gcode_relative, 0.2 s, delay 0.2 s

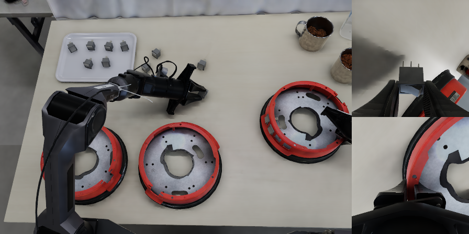R 282 -377 56, -3 -1 -100, 62 78 -3, 9. L 420 9 37, 20 -77 -60, 58 -40 71, 26. Camera 0 1 853, 38 8 -92, 6 -100 -7

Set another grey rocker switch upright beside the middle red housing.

T1 G91 G1 X0.0 Y0.0 Z0.0 A0.0 B0.0 C0.0 S0.0
T2 G91 G1 X-0.1 Y-0.2 Z-1.1 A0.2 B0.0 C0.0 S18.7
